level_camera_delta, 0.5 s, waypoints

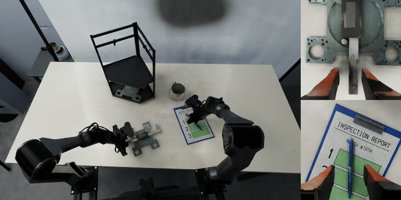R 224 866 411, -17 97 19, 80 2 60, 49. L -143 898 286, 33 93 15, 39 0 -92, 35. Camera 920, -2 86 52, 100 2 0

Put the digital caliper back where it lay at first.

R500500500500500500501 L500505497500501501465
